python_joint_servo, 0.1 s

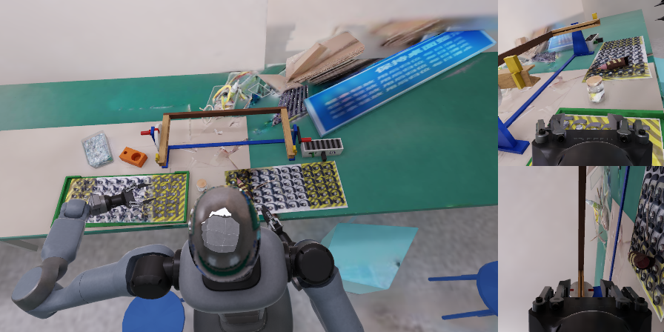R joints -129 68 29 131 93 -9 -28, 253 -115 178, 88 47 -3, -3 0 -100, 43. L joints 82 -16 -29 -78 -50 -33 66, 390 367 117, 38 -84 -38, -92 -31 -24, 65. Camera -116 -39 1245, 47 -3 -88, -6 -100 0
right.servo_j([-2.244, 1.181, 0.511, 2.289, 1.630, -0.159, -0.485])
right.gripper.move(0.043)
left.servo_j([1.425, -0.272, -0.509, -1.366, -0.879, -0.576, 1.152])
left.gripper.move(0.065)

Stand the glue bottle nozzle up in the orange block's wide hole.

right.gripper.move(0.044)
left.servo_j([1.260, -0.338, -0.460, -1.550, -0.629, -0.469, 1.115])
left.gripper.move(0.066)
